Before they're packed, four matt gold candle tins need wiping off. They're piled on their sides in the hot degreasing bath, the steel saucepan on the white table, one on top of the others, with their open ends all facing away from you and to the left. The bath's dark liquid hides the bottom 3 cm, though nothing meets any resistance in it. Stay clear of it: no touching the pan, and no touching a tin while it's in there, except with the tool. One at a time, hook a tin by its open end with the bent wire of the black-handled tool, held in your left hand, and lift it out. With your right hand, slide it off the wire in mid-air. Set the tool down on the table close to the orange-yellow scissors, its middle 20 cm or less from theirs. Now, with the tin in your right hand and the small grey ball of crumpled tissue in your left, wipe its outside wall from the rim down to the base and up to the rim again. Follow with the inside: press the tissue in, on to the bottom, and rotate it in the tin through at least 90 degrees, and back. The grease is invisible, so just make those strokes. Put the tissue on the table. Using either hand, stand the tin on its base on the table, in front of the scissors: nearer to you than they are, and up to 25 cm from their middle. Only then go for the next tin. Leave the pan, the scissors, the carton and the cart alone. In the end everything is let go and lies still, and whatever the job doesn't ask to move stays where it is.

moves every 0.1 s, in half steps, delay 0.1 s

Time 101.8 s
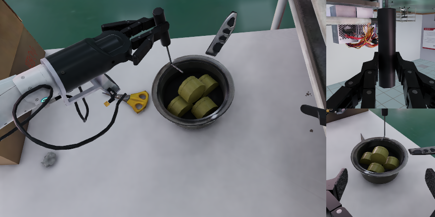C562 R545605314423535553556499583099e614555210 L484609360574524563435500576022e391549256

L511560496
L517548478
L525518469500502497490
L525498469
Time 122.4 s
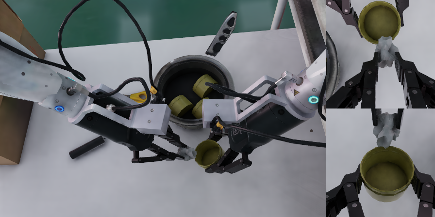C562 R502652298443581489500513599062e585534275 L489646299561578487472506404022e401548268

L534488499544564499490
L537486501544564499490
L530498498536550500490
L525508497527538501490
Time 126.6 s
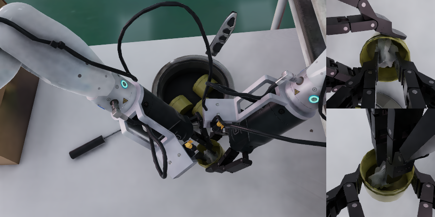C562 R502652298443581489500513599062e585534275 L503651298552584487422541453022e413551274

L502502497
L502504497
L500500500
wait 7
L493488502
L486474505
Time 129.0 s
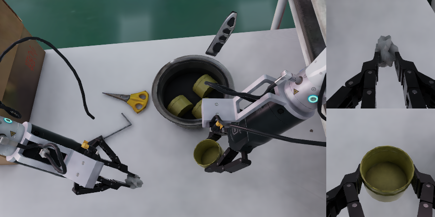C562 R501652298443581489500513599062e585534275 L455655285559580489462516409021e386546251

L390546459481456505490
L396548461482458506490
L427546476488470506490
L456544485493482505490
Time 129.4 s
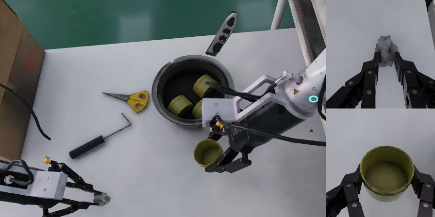C562 R502652298443581489500513599062e585534275 L435665277558581496489502401021e382546241

L487534497497492500490
L497530498
L502514501
hold
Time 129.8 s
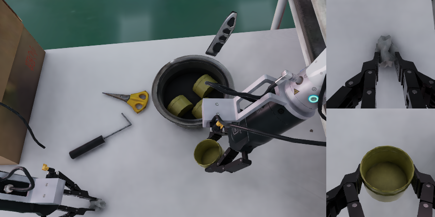C562 R502652298443581489500513599062e585534275 L431672275557582497495500400021e384550242

L498498503
hold
hold
hold
hold
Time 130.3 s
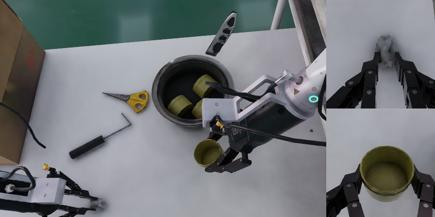C562 R502652298443581489500513599062e585534275 L431672276558582497495500400021e384550242

hold
L496492499502500501530
L493484499502500501530
R484502498501504506490 L488470503499498502522
R470506497504506511490 L487454507499496502506
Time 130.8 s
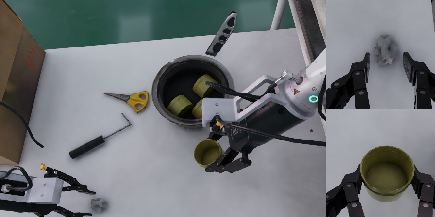C562 R501652298442581489500513599062e586535274 L430669276557582498495500400047e382548241

R432510490506512522490 L479462537495488509500
R402512489505516532490 L472480562492478517500
R383518487508522535490 L469496598493468525500
R378522491508528532490 L462504613494462531500
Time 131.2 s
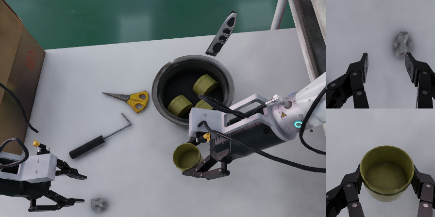C562 R486654297429570499506508599062e588546267 L426663285550586500510495401050e380542242

R372520491509530527490 L466508621498462532500
R370520497508530522490 L471514612499462530500
R365518494509530515490 L480516578500474523500
R367516495510530510490 L489512550503486515500
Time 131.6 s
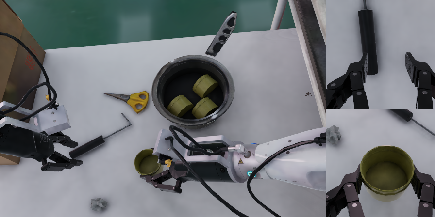C562 R462659298420557520526502596062e583566254 L419665308529595509540497408050e383540251

R392514492508524506490 L495510516501494508500
R419516493502518504490 L500504503
R456522501502510501490 L503502500
R476528501
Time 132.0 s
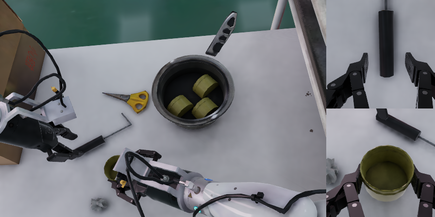C562 R445663297423553535540499591062e570579244 L418666312524596512544500410050e384540254

R488530499 L501502498
R487524495 L500504497
R488510496
R491500495
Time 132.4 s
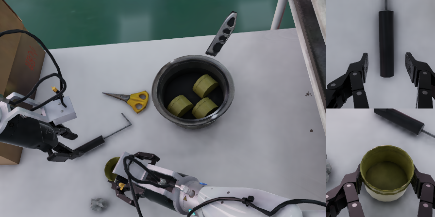C562 R443669298423554536541499591062e564583238 L418666312524596511544500410050e385540254

R494496498
R494496501
R494496501
R496496499
hold
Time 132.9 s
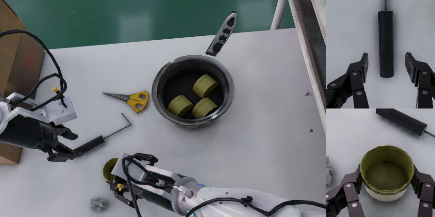C562 R443669297423553535541499591062e563584238 L418666312524596511544500410050e385540254

hold
hold
hold
R500502500500500500514 L501510498498500499494
R500504500500500500513 L503522500498498499494
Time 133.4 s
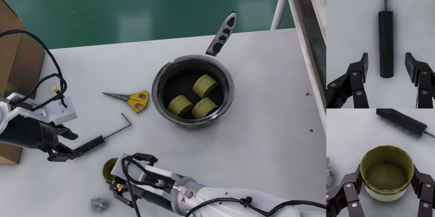C562 R442669297423553536541499591062e563584237 L418666312524596511544500410050e385541254

R500504500500500500510 L504530501500496500489
L504532501500498500489
R500486497 L500526500500500500489
R502470497 L502518501500500500489
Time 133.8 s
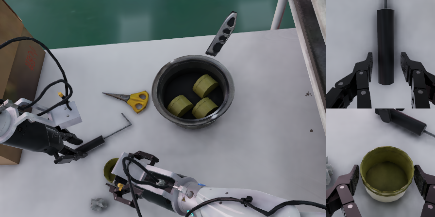C562 R442669297423553535542499591073e564583238 L418672312524597511545499411036e387544255

R512448504502500501500 L502508504501498498489
R523440510 L502502504501498498489
R548442517502500504500 L499498502500500500489
R573448527502500507500 L498498499500500500489
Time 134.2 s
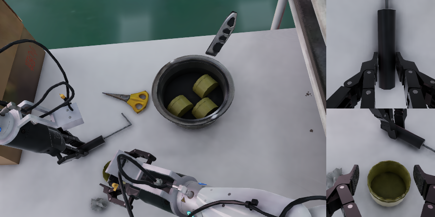C562 R443657295421551535541500591073e572578244 L419674312524596511545499411023e388545255

R607456533502502507500 L498484499500500500489
R618452531501502508500 L499470502500500500494
R627456529501502508500 L496460518508508503494
R627456523502502507500 L498458532515516507494
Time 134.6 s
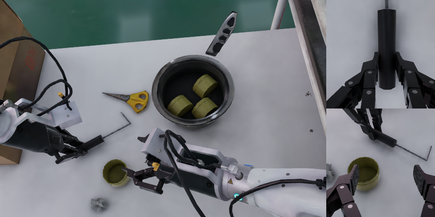C562 R459647301419546536541502591073e586574240 L419671312525596511545499411022e387544255

R625456519501504506500 L499462560529532512504
R624454521501506506500 L500464584540546516500
R622450519503506505500 L503462594546552519500
R624450516503506502500 L504462592547554521500
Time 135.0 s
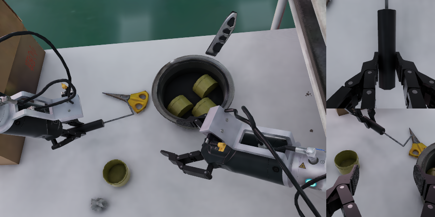C562 R483636306417540538543503590073e601567231 L420664323521595524524519405022e383540252

R623450515502506501500 L508456593550554524500
R623448518503506502500e544456461 L512452591550554524500
R623446515503508502500e538458461 L515448581549554525500
R621448511503508500500 L518442578549550525500
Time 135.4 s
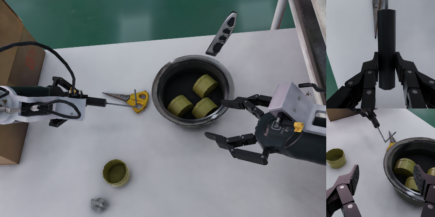C562 R509623310418536543547502588073e612557222 L422654344522584550475555420022e381540246

R621446511503508500500 L529432566550552527500
R623444515503510500500 L533424559549552528500
R613446512503508500500 L544414545549550528500
R604448510504508498500 L550402539550550527500
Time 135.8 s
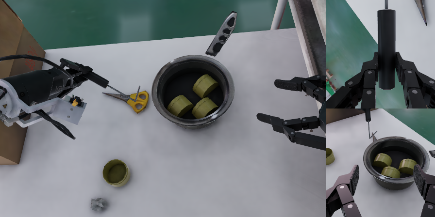C562 R532612313420535549552501585073e618548217 L428641357529567568438567460022e379539244

R574460510504506498500 L568398520550552527500
R549474505 L575396511550552524500
R522488502 L591404498548550523500
R509492505 L598414488548548523500
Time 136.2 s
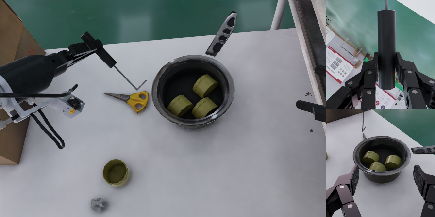C562 R545606314422535552555500583073e621542215 L443621361545548575420559510022e378535244

R502496501 L610430480545544520500
L619444474545544520500
R502498501 L626466469545544520500
R502498501 L626482469545542520500
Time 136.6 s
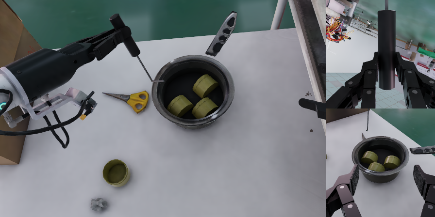C562 R546605314422535552555500583073e621542215 L466608357563533571423535553022e380539245

L620502467540536521500
L612508468538534520500
L578510478527524514500
L551508487517514511500
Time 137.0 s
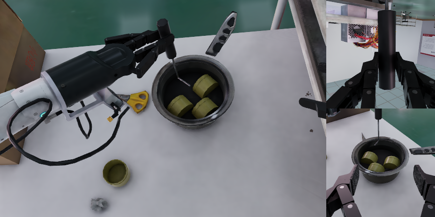C562 R546605314422534552555500583073e621542215 L488608351575524561436505577022e387548251

L522502494508506506500
L508496499
L500494503
L500494503
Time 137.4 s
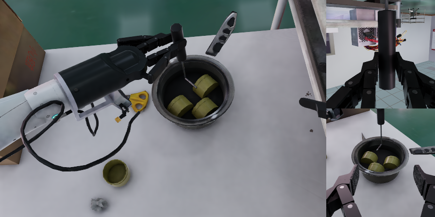C562 R546605314422535552555500583073e621542215 L493609349577524559440499580022e389550252

L500496503
hold
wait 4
R500500500500502500526 L497514495501496498490
R500500500500502500526 L493530492502494497490
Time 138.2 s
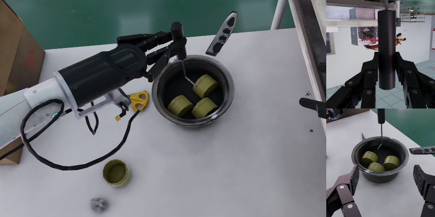C562 R546605314422535552555499583077e621542215 L493609350577524559439498579022e389551252

R501502498500500500518 L496556489498494496490
L497566495500494497490
L501572496
R494500498 L504572498
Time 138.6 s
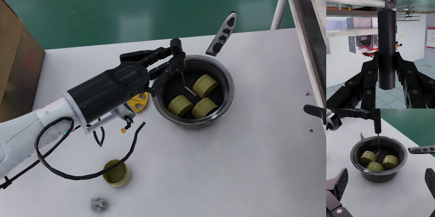C562 R546605315422535553556499583099e621542215 L491621348575523562436498577022e394559249

L517544485500500497490
L525524469501500496490
L526504464
L524498466502500497490
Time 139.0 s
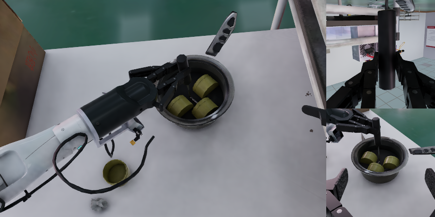C562 R546605314422535552555499583099e621542215 L494629344575521563436499577022e401566248

L519486472
L513480477500498497490
L504464488
L497460498
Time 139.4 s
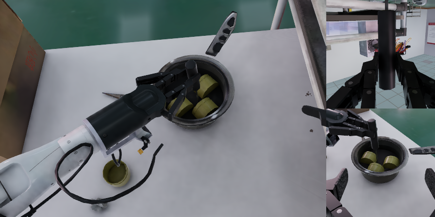C562 R546605314422535552556499583099e621542215 L498626339576519562437499577022e399566244

L488444506504500498490
L486432505505502497490
L483420509507502498490
L483412509508502496490
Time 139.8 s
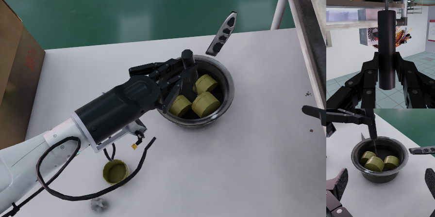C562 R546605314422535552556499583099e621542215 L497614338577517562437498578022e392560242

L473418515507500495490
L470424519505500497490
L450448545502492501490
L434474565495484506490
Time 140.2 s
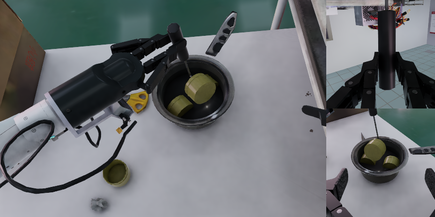C562 R546605314422535552556499583099e621542215 L492598342577512563437497578022e385552242

L415498583488478509490
L407500592487476507490
L402516593484474510490
L405526588483474512490
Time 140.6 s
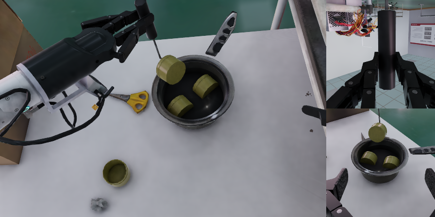C562 R546605314422535552556499583099e621542215 L475598359566522572426499568022e382545244

L407544582476470511490
L409554581471468511490
L411568568464466510490
L417576557460464509490
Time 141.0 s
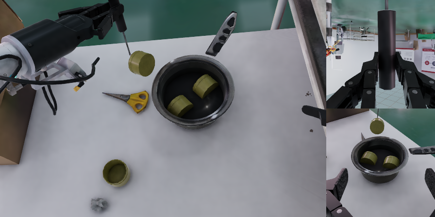C562 R546605314422535552556499583099e621542215 L455608375547541578413504550022e382539250

R489504501508498496500 L427576529454460510490
R478508503515494494500 L433568511451458507490
R451514505529488489500 L444552481452458503490
R433522508542482482500 L450540461453456501490
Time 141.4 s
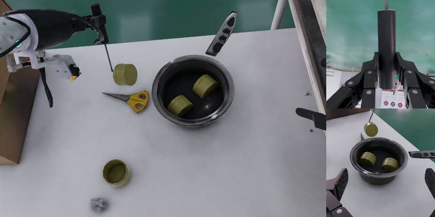C562 R544606314422534553554493584099e621543214 L441621381524565572403510524022e387535261

R414528503547480479500 L458532440456454498490
R411526507550480478500 L468520434459452494490
R407526506551480477500 L469516423463450489490
R405526507550482475500 L473510418465448486490
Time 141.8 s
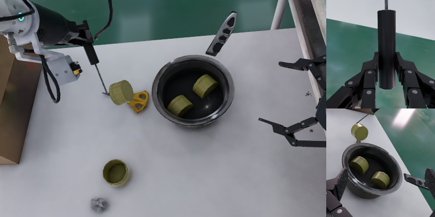C562 R526611316419528552535451580099e614556216 L430629368503586550403514481022e395529272

R403524508550482475500 L477508416468448483490
R403524508551482474500 L480504416470448479490
R403522508551484471500 L481502417474448475490
R401522506551484471500 L482498420477446471490
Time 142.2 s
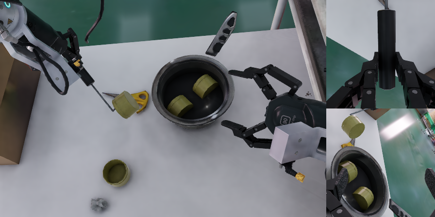C562 R507617317418525551512419558099e604567218 L425630351500595530421518442022e397525275

R402520505551484471500 L480498421479446471490
R401520506549484470500 L486496423481446470490
R401518506549484470500 L486498420482446468490
R402516505550484468500 L486496423483446466490
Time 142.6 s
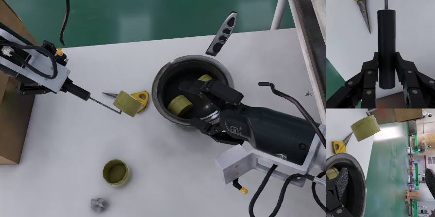C562 R488622318417525550486404524099e594576219 L422630335512598519454522414022e390524268

R405512504547486469500 L487496426483450469490
R409512502545486472500e437532506 L489494430485450470490
R434508504533490480500e449524503 L494494449490464477490
R456506501520496488500 L495496468494478485490
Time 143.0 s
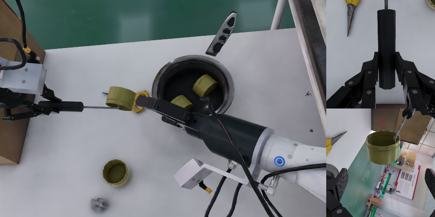C562 R470625318418526550464407490099e583582221 L419629321526595515492518402022e381524257

R482504501511498493500 L503498487498490493490
R493502499 L501500496
hold
hold
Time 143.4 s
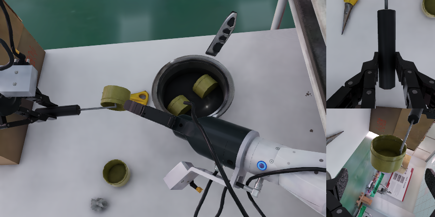C562 R466626318418526551461410483099e579583221 L419628319529594515500516401022e379524252

hold
R488502509499508502500
R476504514499514504500
R452506516498520509500
R442510526499528512500
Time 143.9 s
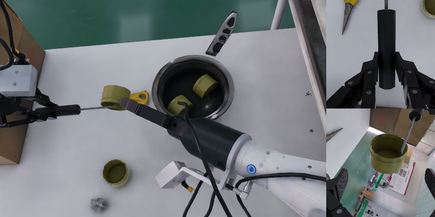C562 R463626320421525557461409485099e574586218 L419628319529594516500516401022e379524252

R441510527498520509500
R443508527497512508500
R464502533500506503500
R472502526496502505500
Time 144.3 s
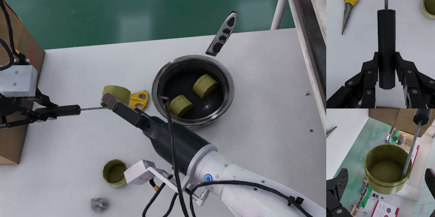C562 R453629325427522565463408489099e558589215 L419628319529594515500516401022e379524252

R488500519
R499500512
R500500503
hold
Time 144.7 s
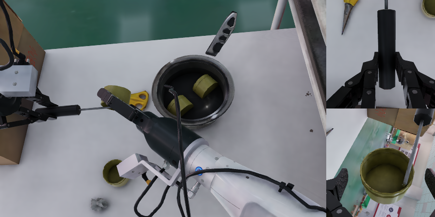C562 R450629328427521565464407491099e558589219 L419628319529594515500516401022e379524252

hold
hold
hold
R502500501500500500460
R502500501499500502460
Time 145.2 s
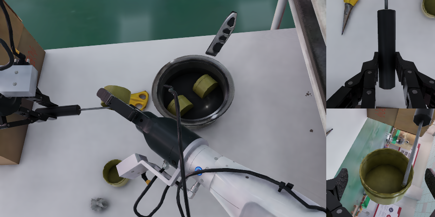C562 R450629328427521565464407491094e558589220 L419628319529594515500516401022e379524252

R502500501499500502464
R502500501500500500484
R502500501500500500492
R502500501500500500492
